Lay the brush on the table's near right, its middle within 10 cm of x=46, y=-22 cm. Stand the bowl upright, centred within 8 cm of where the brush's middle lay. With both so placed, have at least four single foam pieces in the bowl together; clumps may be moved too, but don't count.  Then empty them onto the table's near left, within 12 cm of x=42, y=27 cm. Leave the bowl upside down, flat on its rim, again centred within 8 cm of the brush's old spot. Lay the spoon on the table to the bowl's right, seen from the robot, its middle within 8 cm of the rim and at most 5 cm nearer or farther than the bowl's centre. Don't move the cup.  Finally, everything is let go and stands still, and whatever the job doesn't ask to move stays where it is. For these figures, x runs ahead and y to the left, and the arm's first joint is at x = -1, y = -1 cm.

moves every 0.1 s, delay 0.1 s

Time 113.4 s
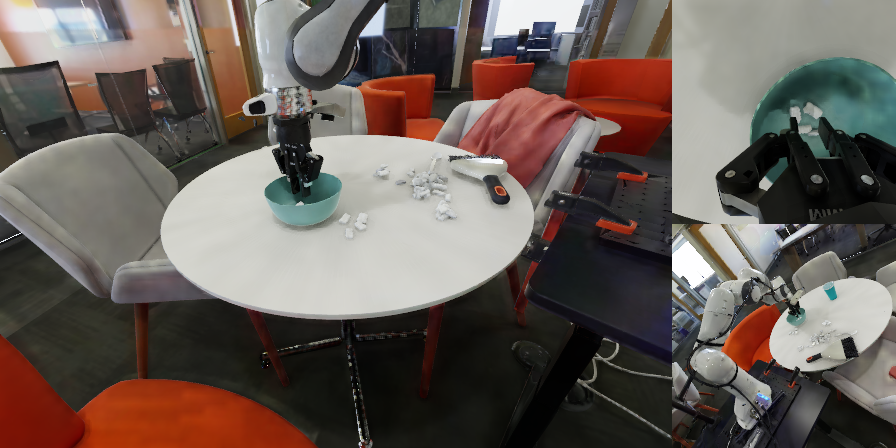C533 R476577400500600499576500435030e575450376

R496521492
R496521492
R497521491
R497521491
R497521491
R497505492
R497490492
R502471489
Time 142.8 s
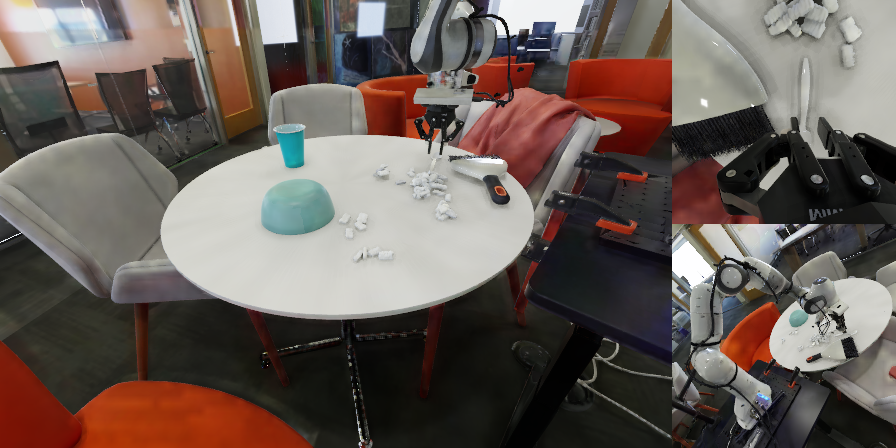C533 R569580462500600500408500539028e592433384

R500511505
R500512504
R500513504
R499513503
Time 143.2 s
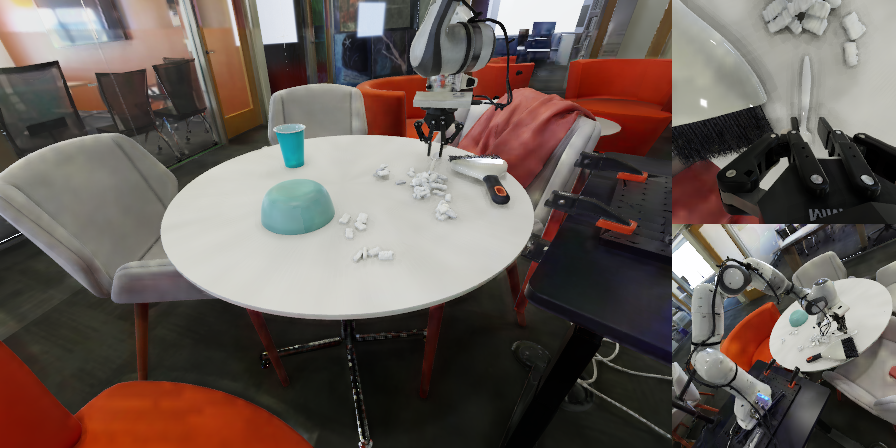C533 R569583462500600500408500539028e592434385

R499514503
R500513503
R500513503
R500512503
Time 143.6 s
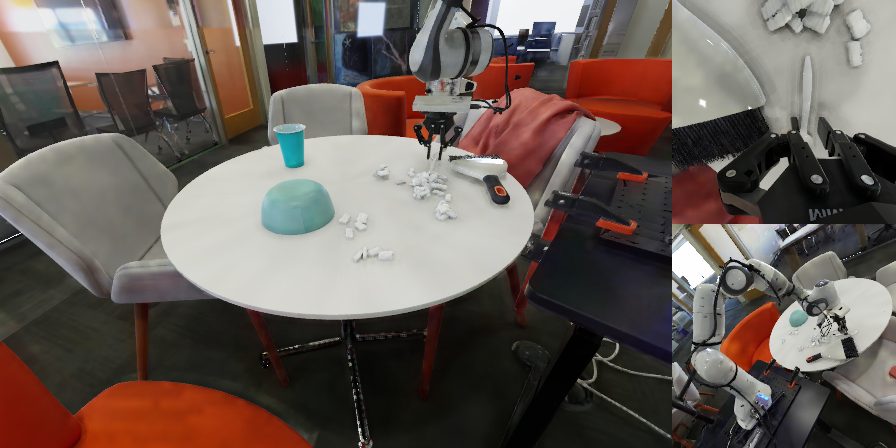C533 R569585462500600500408500538028e592436386

R500512503
R499512503
R499512502
R499512502
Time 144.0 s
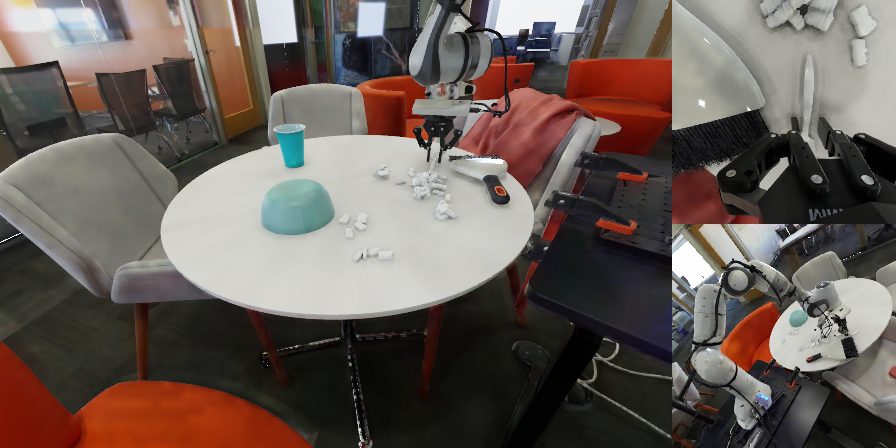C533 R569587463500600500408501538028e591437387

R499512502
R500512502
R500512503
R500514502
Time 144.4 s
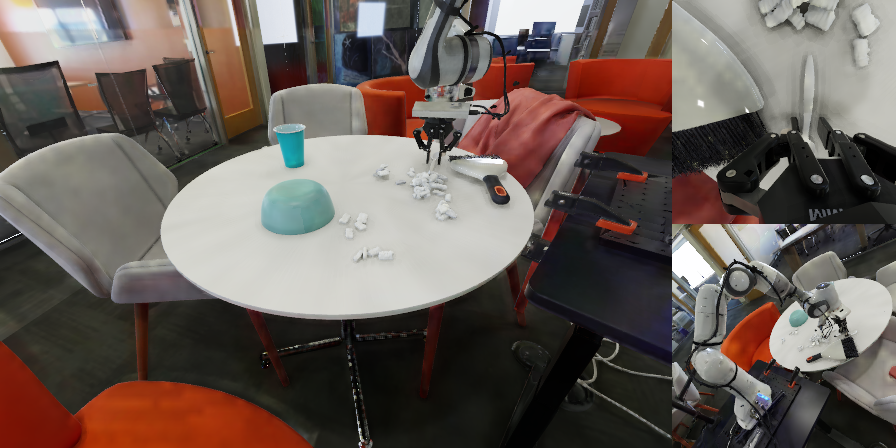C533 R568588463500600500408500538028e591438387

R500516502
R500518502
R500500500
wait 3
R500500500500500500472
R500500500500500500472
R500500500500500500475
